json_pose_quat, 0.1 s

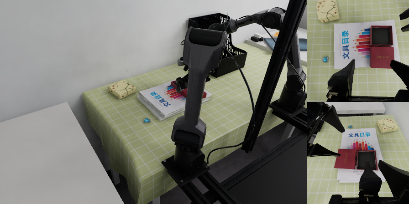R 367 -17 118, 0 70 -72, 100 -1 -1, 31. L 258 74 107, 45 -2 -89, -6 -100 -1, 99. Camera -362 667 631, 68 -45 -58, -55 -83 0
{"right": {"position": [0.367, -0.017, 0.118], "rotation": [0.270, -0.661, -0.649, -0.264], "gripper": 0.031}, "left": {"position": [0.258, 0.074, 0.107], "rotation": [0.001, 0.972, -0.031, 0.233], "gripper": 0.099}}

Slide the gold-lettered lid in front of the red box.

{"done": true}
